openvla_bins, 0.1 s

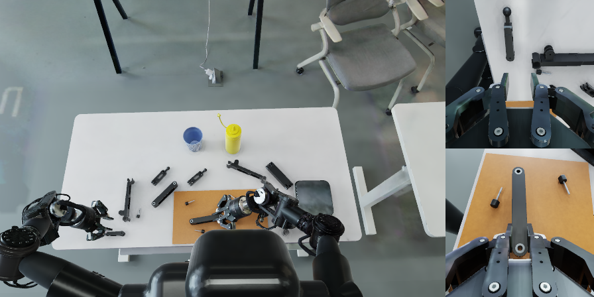R -26 267 1236, -65 39 65, -15 -90 40, 20. L -412 274 1156, 33 37 87, -2 -92 40, 34. Camera 1272, -1 -41 -91

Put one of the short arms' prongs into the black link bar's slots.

129 128 130 129 128 127 23 121 134 136 129 129 128 99
